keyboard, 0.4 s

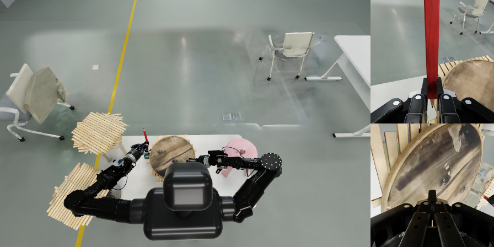R 35 1110 397, -67 70 23, -74 -67 -11, 0. L -236 1086 514, 40 42 81, 91 -22 -34, 13. Camera 1431, 1 85 52, 100 -2 0

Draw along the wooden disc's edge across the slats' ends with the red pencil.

R> a2 r1 w6 i1 e2 j1 z2 L> a2 f8 s1 i5 e5 j8 x13
